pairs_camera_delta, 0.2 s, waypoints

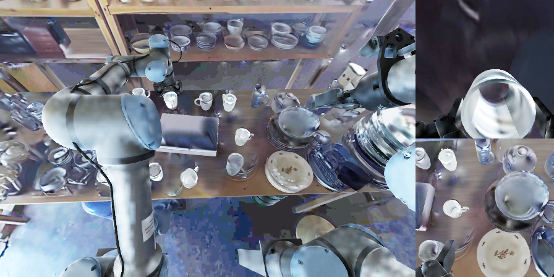R 330 -86 467, -6 6 100, 100 -1 6, 87. L -205 -224 950, -3 53 85, 96 -22 17, 73. Camera 763, 2 -53 -85

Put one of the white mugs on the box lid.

R: position x=-10 y=-9 z=+22 | L: position x=-1 y=-7 z=-14 rotation rx=+0.4 ry=+0.2 rz=+0.4 grip=-40
